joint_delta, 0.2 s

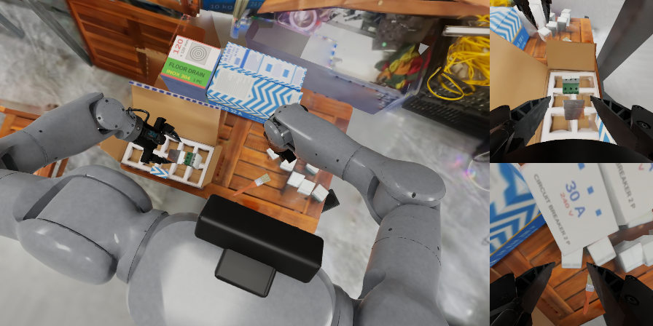R joints -34 -77 -13 -72 159 -12 -62, 340 13 70, 0 0 -100, -56 -83 0, 53. L joints 117 -22 -74 -89 -9 -16 -49, 200 306 106, 6 -58 -81, -100 -10 0, 68. Camera 71 18 1021, 19 7 -98, 38 -92 1

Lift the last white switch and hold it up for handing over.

R485489497526498499514497 L497496498497487482495502
